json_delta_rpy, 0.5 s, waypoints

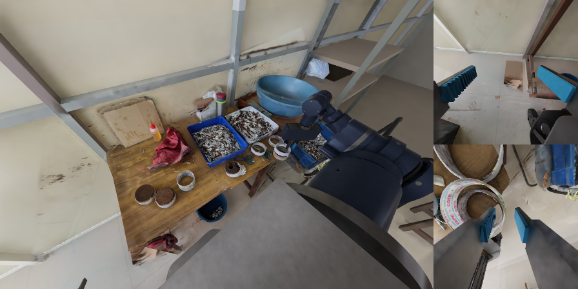R 273 -690 53, 0 0 -100, -62 -79 0, 28. L 414 424 -108, 72 -1 -69, 0 -100 1, 92. Base. Head -38 50. Camera 139 -50 656, 51 -41 -76, -62 -78 1

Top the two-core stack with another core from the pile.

{"right": {"position": {"x": -0.1, "y": 0.3, "z": -6.3}, "grip": 0.00}, "left": {"position": {"x": 0.0, "y": -0.2, "z": -0.1}}}
